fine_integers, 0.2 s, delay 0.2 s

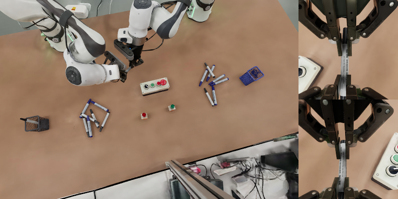R 420 -137 161, -32 49 -81, 84 54 0, 13. L 388 -86 168, 17 -28 -95, -85 -52 0, 13. Camera 827 -93 951, -26 7 -96, 24 97 0
41982,-13717,16088,-12280,-22486,-3974,1314,38841,-8588,16849,25718,-14450,4275,1264

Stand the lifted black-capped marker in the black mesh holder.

42436,-14761,16000,-12495,-22447,-3663,52,38711,-7974,17837,25659,-14552,4278,2978
